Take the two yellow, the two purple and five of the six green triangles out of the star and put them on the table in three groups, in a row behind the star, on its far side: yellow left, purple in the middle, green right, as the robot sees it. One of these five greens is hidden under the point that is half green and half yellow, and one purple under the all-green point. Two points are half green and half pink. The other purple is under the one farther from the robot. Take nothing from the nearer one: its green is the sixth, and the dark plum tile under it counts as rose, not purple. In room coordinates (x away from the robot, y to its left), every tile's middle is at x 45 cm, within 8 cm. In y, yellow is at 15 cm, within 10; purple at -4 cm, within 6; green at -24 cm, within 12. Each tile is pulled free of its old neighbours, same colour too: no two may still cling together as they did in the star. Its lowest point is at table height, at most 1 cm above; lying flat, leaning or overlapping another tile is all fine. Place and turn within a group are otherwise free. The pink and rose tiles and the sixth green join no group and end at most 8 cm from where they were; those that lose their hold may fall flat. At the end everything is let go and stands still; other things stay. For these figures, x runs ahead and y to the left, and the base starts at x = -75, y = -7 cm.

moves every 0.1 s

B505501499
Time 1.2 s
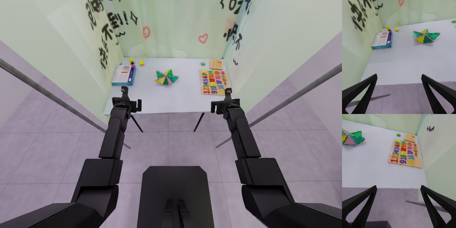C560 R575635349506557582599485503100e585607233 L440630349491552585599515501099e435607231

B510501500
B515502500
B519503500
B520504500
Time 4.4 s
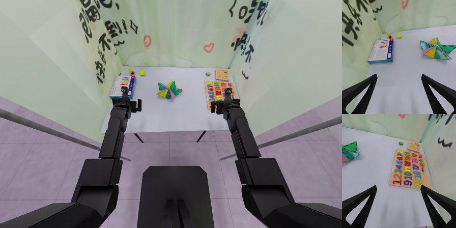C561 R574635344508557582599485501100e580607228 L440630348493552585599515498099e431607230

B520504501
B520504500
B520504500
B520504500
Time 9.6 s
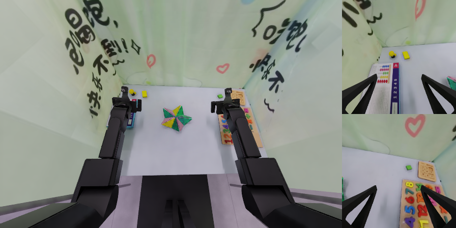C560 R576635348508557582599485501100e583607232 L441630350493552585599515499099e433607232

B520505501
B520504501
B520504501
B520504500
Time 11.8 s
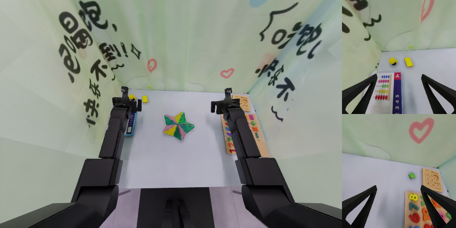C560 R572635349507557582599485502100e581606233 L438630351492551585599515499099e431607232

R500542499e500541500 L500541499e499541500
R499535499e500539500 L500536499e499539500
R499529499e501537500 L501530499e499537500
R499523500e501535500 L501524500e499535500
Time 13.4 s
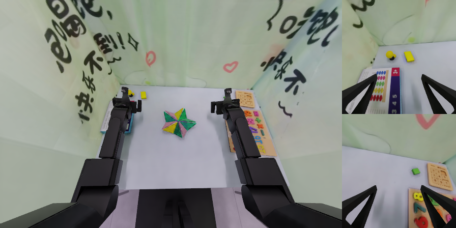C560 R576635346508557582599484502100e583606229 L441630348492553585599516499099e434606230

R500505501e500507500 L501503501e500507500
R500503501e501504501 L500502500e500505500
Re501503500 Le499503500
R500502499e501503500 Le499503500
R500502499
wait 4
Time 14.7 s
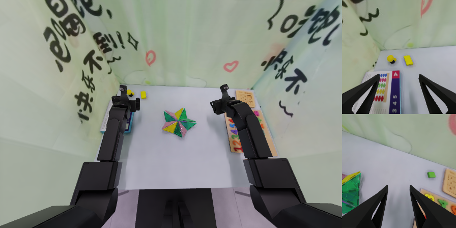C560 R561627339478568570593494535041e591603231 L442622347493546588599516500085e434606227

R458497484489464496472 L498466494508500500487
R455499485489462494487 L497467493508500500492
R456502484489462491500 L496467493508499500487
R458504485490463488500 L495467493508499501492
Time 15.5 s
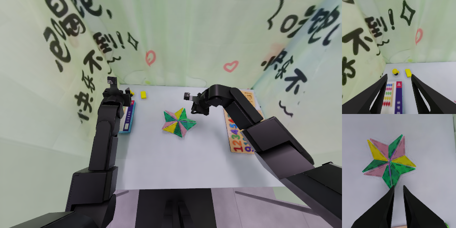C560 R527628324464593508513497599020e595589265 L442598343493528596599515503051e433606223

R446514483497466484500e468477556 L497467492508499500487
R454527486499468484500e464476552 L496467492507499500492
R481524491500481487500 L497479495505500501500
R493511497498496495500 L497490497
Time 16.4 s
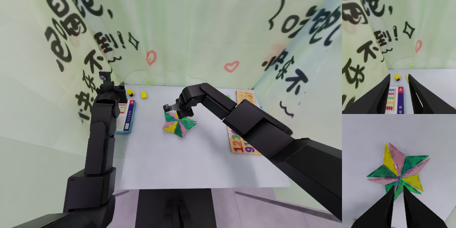C560 R512634320480598496478499598020e584583281 L442588341493520598599515504040e433606222

L497500499
hold
hold
hold
R499506500
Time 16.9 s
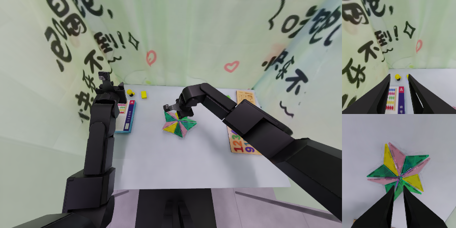C560 R512634320480598496478500598020e584583281 L441588341492520598599515505040e432606222

R499511501
R499515501
R496515499e497498504
R495516498e497499504
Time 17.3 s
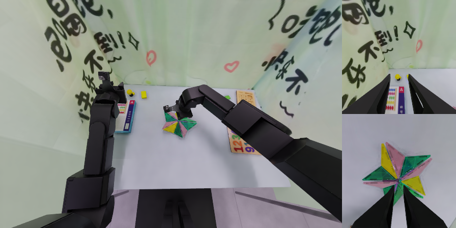C560 R512639320478598495479500598020e583583281 L441588341492520598599515505040e432606222

R499517499
R499516500
R496516498
R496513497
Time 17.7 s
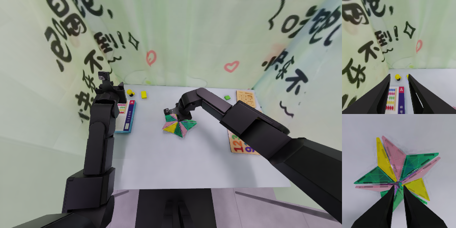C560 R512645321479598496480500598020e582583282 L441588341492520598599515505040e432606222

R498511498
R498510498
R497509498
R497509498
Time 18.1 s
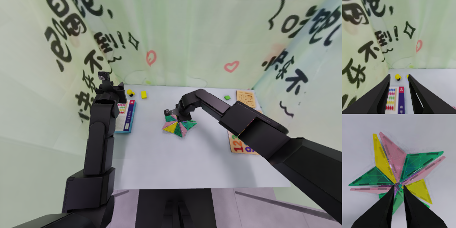C560 R512647321479598496479499598020e582583282 L441588341492520598599515505040e432606222

R497510498
R499513497
R501515496
R502517494
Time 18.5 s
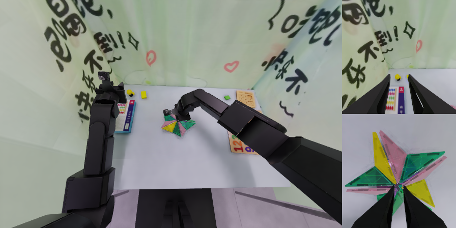C560 R511648322477597497479498598019e581583282 L441588341492520598599515505040e432606222

R504519493
R504519493499499497500
R505521492499499497500
R505517491498499497510
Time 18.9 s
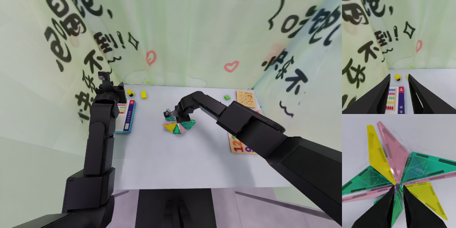C560 R511652322478598498479498598019e580583283 L441588341492520598599515505040e432606222

R501508494499499499510
R500504496499499499506
R500505496
R500504496
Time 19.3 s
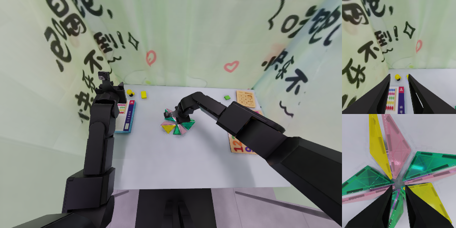C560 R511653322478598497479498598028e580583283 L441588341492520598599515505040e432606222

R500504496
R500504497500499499510
R500505496500499499510
R500504496499499499506
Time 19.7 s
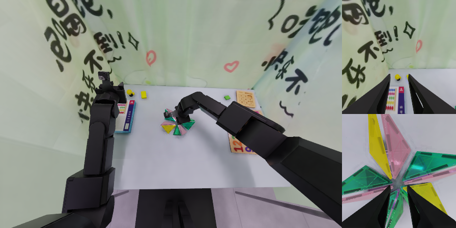C560 R511653322479598497479498598037e579583283 L441588341492520598599515505040e432606222

R500504496
R500505496
R500505496
R500505496
R500504496
R500493496
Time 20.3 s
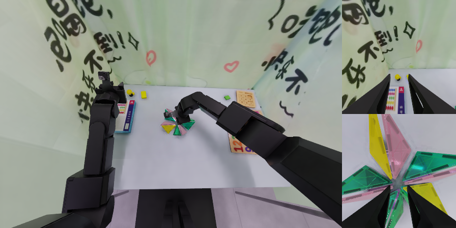C560 R511653322479598497479498598037e579583283 L441588341492520598599515505040e432606222

R500482496
R498473499
R497469501502500502500
R502470502
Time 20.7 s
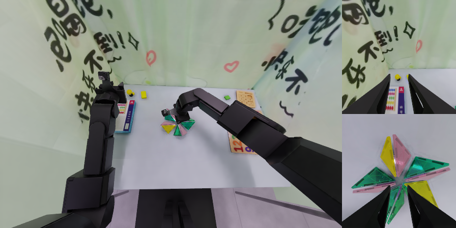C560 R510643319481598495477501597038e580583282 L441588340492520598599515505040e432606222

R504471502
R504470503
R503469503
R503481504
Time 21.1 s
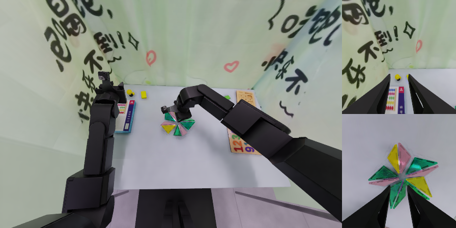C560 R510635317481598493478502597038e583582282 L441588341492520598599515505040e432606222

R503490507e509490507
R504496505e507491506
R507498503
R503499500
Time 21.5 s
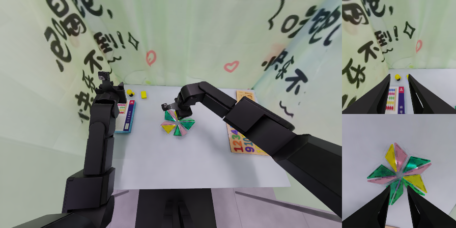C560 R511632320480598495479500598038e585580284 L441588341492520598599515505040e432606222

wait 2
R502500500
R502500499
R502500500
R503500500
R503500501
R503500500
R503500500
R502501500
R503501501
R503501500
R503501501
R503501501
R503501501
R503501501
R503501501
R503501501
R502500501
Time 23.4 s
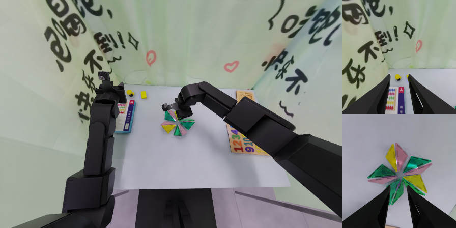C560 R511632319480598495478500598038e585580284 L441588341492520598599515505040e432606222

hold
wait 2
R502504515500516501490
R504509529499533502490
R504508525497538503495
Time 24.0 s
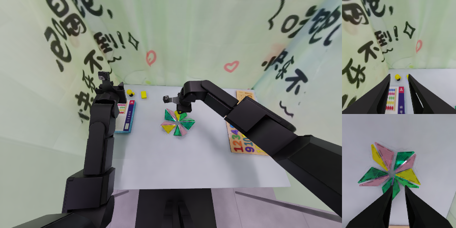C560 R512631327479598503501498600027e585580283 L441588341492520598599515505040e432606222

R501510510495537503500e498517483
R495507504495537503500e494517484
R493500506496536503500
R490501505494536504500
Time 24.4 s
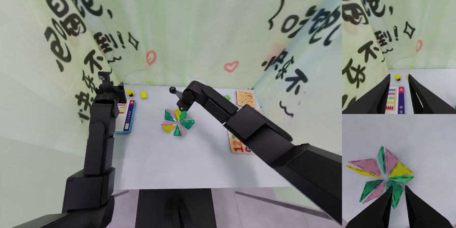C560 R517634334482598509561504579027e584586277 L441588340492520598599515505040e432606222

R488501505493537504500
R490501507492537503500e474511496
R491501508492537502500e474506502
R495504508490536500500
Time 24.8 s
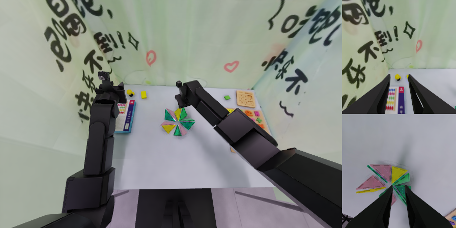C560 R517635337486599509594510533027e575591275 L441588340492520598599515505040e432606222

R492504508489536500500
R492506514488536499500
R495510520488536498500e465484526
R495513512492521499500e480485521
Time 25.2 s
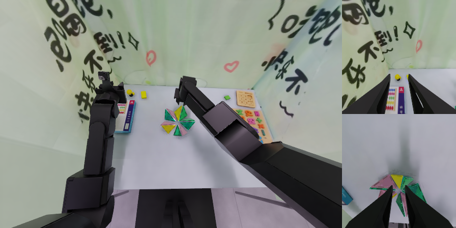C560 R516637344490600502598510483027e563589280 L441588340492520598599515505040e432606222

R498515502496505499500
R496515495
R495517492497500500500
R493514491497500501500e500498503
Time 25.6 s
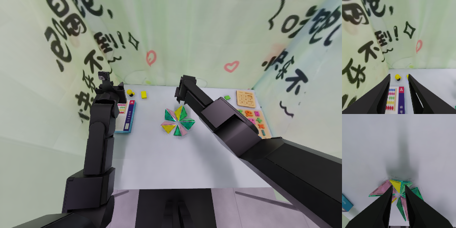C560 R516639346491600501597509480027e562586283 L441588341492520598599515505040e432606222

R491511491497500502500e502496505
R498506496
R504503501
R504502501
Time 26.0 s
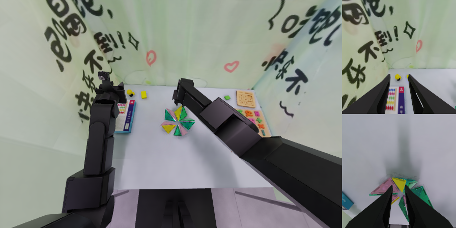C560 R514641343490600499598510481027e562586284 L441588340492520598599515505040e432606222

R502503499
R501503499
R501503499
R501503499
R501503499
R501503499
R501502499
hold
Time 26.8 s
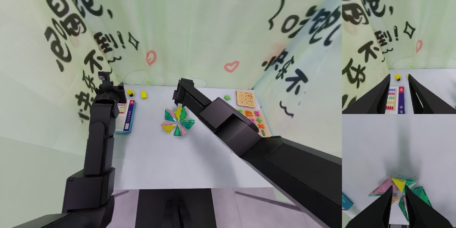C560 R514642343490600499598509481027e562585284 L441588340492520598599515505040e432606222

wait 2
R500503499
R500504499499501500500
R500506499
R499506499498502501500e502495506
R497505499e502494507
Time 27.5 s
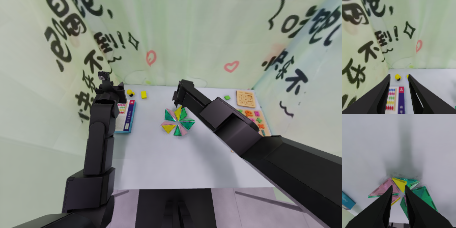C560 R513644342487599496597511478027e562585284 L441588340492520598599515505040e432606222

R503504503501499497500
R503506502
R501508499
R498508498
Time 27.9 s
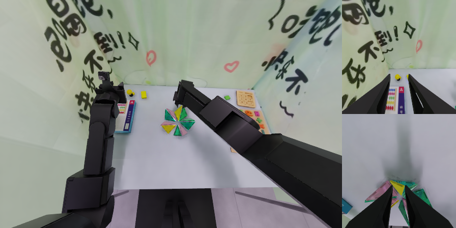C560 R515645343490600497597509478027e562584285 L441588340492520598599515505040e432606222

R496507498e501497504
R495508497e501496505
R500506501
R502506501
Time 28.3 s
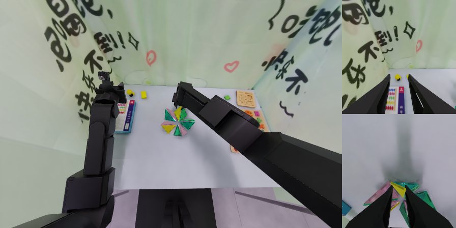C560 R514648343490599497597509478027e562582287 L441588340492520598599515505040e432606222

R501508499
R499505499
R498503498
R498502498500500501490
